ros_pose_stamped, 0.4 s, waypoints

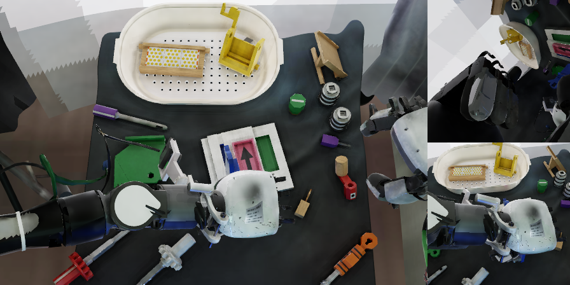R 403 -178 188, 16 56 -81, -92 -22 -33, 53, tips 12 112 82, 15 34 88, 20 76 14, 36 76 4, 53 77 -6. L 325 3 69, -37 -19 -91, 31 -95 7, 7, tips 43 -86 58, 37 -52 61, 22 -65 6, 36 -66 -10, 51 -64 -22. Camera 148 15 843, 36 5 -93, 8 -100 -2
right_pose: {position: {x: 0.4033, y: -0.1782, z: 0.1885}, orientation: {x: -0.774, y: 0.555, z: 0.102, w: 0.288}}
right_gripper: {position: 0.0525}
right_thumb: {thumb_x: 0.0122, thumb_y: 0.1117, thumb_z: 0.0817}
right_index: {index_x: 0.0151, index_y: 0.0336, index_z: 0.0878}
right_middle: {middle_x: 0.0200, middle_y: 0.0761, middle_z: 0.0137}
right_ring: {ring_x: 0.0359, ring_y: 0.0763, ring_z: 0.0041}
right_little: {little_x: 0.0528, little_y: 0.0767, little_z: -0.0059}
left_pose: {position: {x: 0.3248, y: 0.0030, z: 0.0688}, orientation: {x: 0.966, y: 0.147, z: -0.204, w: 0.065}}
left_gripper: {position: 0.0066}
left_thumb: {thumb_x: 0.0429, thumb_y: -0.0858, thumb_z: 0.0578}
left_index: {index_x: 0.0371, index_y: -0.0518, index_z: 0.0608}
left_middle: {middle_x: 0.0221, middle_y: -0.0653, middle_z: 0.0059}
left_ring: {ring_x: 0.0360, ring_y: -0.0660, ring_z: -0.0100}
left_little: {little_x: 0.0510, little_y: -0.0643, little_z: -0.0223}

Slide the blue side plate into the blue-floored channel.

right_pose: {position: {x: 0.4034, y: -0.1782, z: 0.1885}, orientation: {x: -0.774, y: 0.555, z: 0.102, w: 0.288}}
right_gripper: {position: 0.0493}
right_thumb: {thumb_x: 0.0120, thumb_y: 0.1122, thumb_z: 0.0818}
right_index: {index_x: 0.0150, index_y: 0.0329, index_z: 0.0879}
left_pose: {position: {x: 0.3285, y: 0.0014, z: 0.0632}, orientation: {x: 0.966, y: 0.147, z: -0.202, w: 0.064}}
left_gripper: {position: 0.0000}
left_thumb: {thumb_x: 0.0429, thumb_y: -0.0860, thumb_z: 0.0578}
left_index: {index_x: 0.0371, index_y: -0.0517, index_z: 0.0608}
